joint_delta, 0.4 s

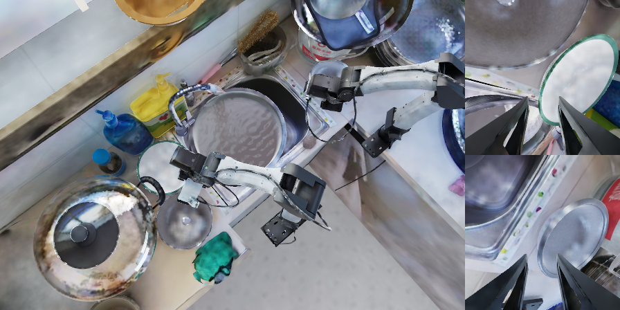R joints 36 84 51 -55 22 -4, 230 -139 74, 25 -28 -93, 59 -72 37, 45. L joints 28 92 59 -34 -3 -96, 315 411 82, 32 23 -92, 75 53 40, 46. Camera 47 451 1167, 21 -17 -96, -63 -77 0

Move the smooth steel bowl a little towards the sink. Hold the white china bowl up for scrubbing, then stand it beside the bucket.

R479516470543497472484 L506532486538511517482
